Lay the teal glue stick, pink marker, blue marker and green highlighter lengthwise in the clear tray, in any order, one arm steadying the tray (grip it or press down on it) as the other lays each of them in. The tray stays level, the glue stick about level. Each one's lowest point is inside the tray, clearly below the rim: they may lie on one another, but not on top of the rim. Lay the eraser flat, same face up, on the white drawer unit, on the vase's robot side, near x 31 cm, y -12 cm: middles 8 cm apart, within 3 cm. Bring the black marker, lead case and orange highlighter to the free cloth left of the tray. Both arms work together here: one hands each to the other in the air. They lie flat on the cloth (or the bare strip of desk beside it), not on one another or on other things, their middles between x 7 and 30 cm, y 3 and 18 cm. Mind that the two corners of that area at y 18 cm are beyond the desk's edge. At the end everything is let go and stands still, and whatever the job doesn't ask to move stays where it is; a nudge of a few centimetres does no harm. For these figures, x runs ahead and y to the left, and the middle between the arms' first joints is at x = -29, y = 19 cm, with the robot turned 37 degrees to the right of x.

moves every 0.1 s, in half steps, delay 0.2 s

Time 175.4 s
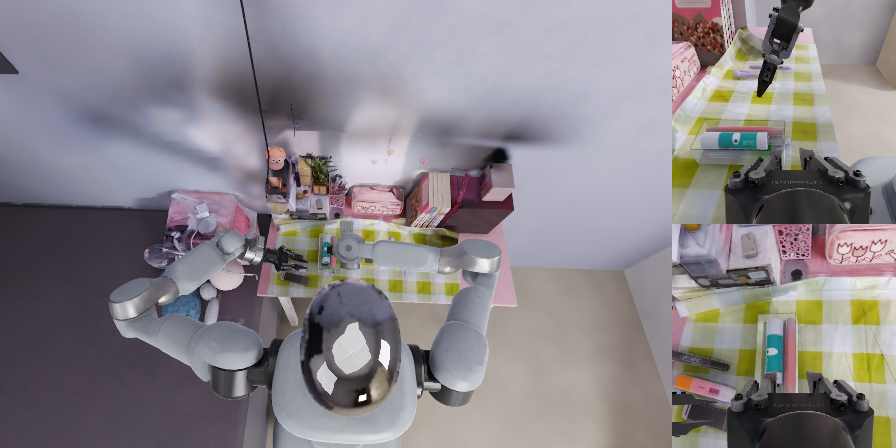C562 R499812391487592538599514501035e597732345 L472816377582558501502499400022e373726308

L506496499
L506498499
L506496499
L506496501
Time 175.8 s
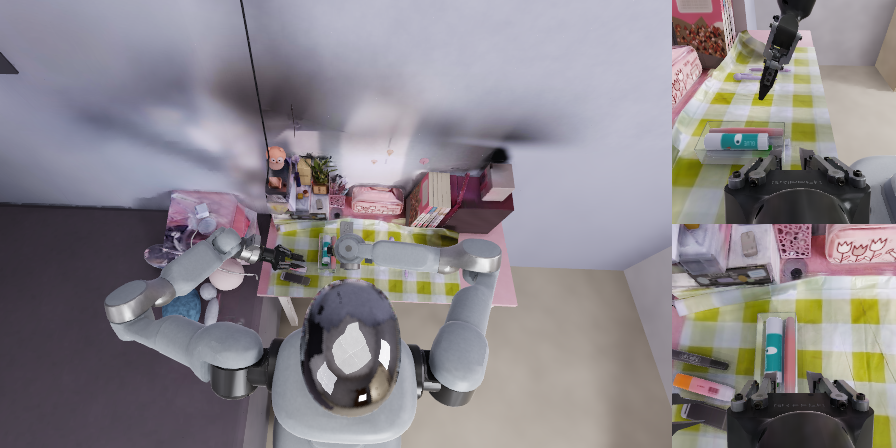C562 R499812390487592538599514501035e597731346 L471814377582557501502500400022e372725307

L504498501
hold
hold
hold
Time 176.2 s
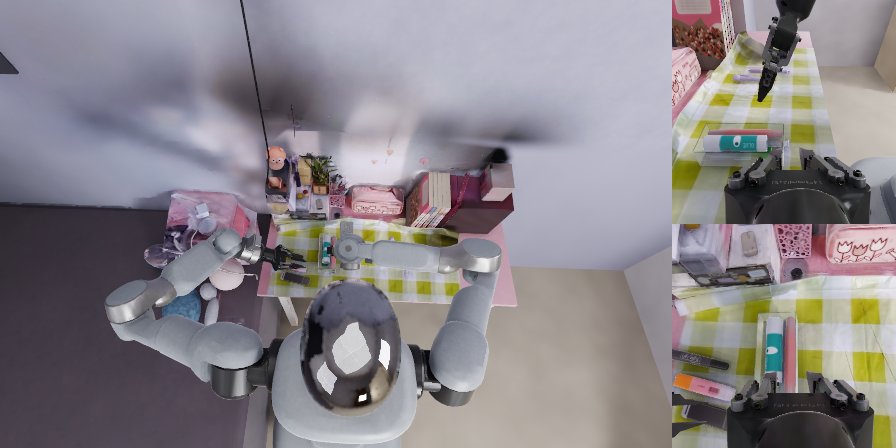C562 R499812390487592538599514501035e597731346 L472814377582557501502500400022e372725307

hold
hold
hold
hold
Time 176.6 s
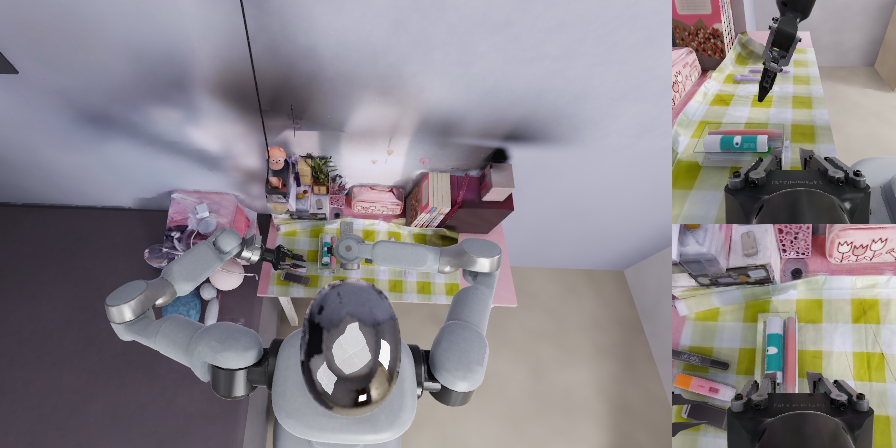C562 R499812390487592538599514501035e597731346 L472814377582557501502500400022e372726307

hold
hold
hold
hold
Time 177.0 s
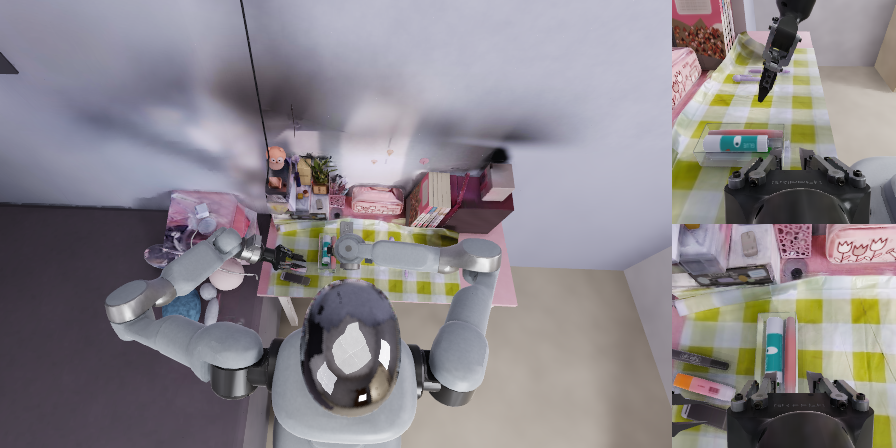C562 R499812390487592538599514501035e597731346 L472814377582557501502500400022e372726307

hold
hold
hold
hold
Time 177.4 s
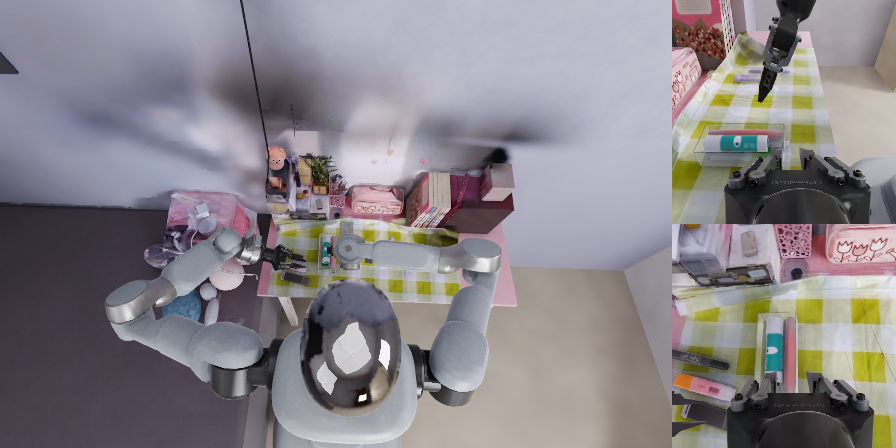C562 R499812390487592538599514501035e597731346 L472814377582557501502500400022e372726307

done
